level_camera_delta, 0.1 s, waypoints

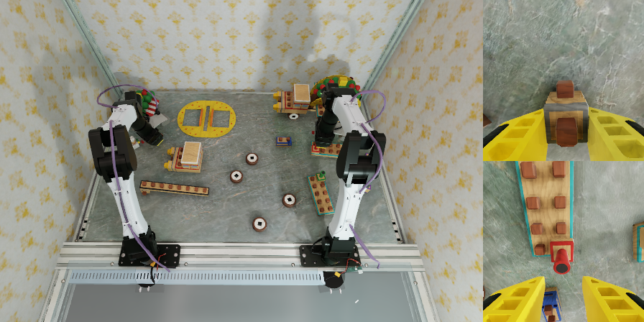R 313 861 581, 0 100 -1, -13 -1 -99, 35. L -356 931 634, 17 97 18, 74 -1 -67, 31. Camera 954, 1 87 49, 100 -1 0

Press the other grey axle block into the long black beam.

R500500500500499500499 L500500499501499500469
